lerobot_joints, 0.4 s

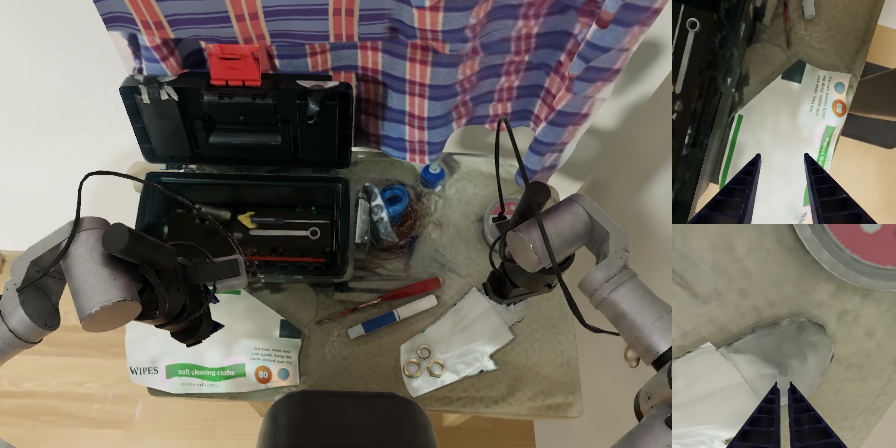R joints -68 -70 62 -87 -87 83 -73, 396 -322 22, 0 0 -100, 29 -96 0, 9. L joints -54 78 -23 -125 100 87 102, 319 171 170, 11 -36 -93, -96 -29 0, 39. Camera 67 -15 1090, 40 1 -91, 3 -100 0
{"right_j1.pos": -68.3, "right_j2.pos": -70.0, "right_j3.pos": 62.0, "right_j4.pos": -86.6, "right_j5.pos": -87.4, "right_j6.pos": 83.2, "right_j7.pos": -73.5, "right_grip.pos": 8, "left_j1.pos": -53.8, "left_j2.pos": 78.2, "left_j3.pos": -23.2, "left_j4.pos": -124.8, "left_j5.pos": 100.0, "left_j6.pos": 87.0, "left_j7.pos": 102.4, "left_grip.pos": 38}

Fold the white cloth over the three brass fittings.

{"right_j1.pos": -61.1, "right_j2.pos": -82.0, "right_j3.pos": 60.5, "right_j4.pos": -99.2, "right_j5.pos": -90.2, "right_j6.pos": 78.1, "right_j7.pos": -56.2, "right_grip.pos": 0, "left_j1.pos": -53.8, "left_j2.pos": 78.2, "left_j3.pos": -23.2, "left_j4.pos": -124.8, "left_j5.pos": 100.0, "left_j6.pos": 87.0, "left_j7.pos": 102.4, "left_grip.pos": 37}
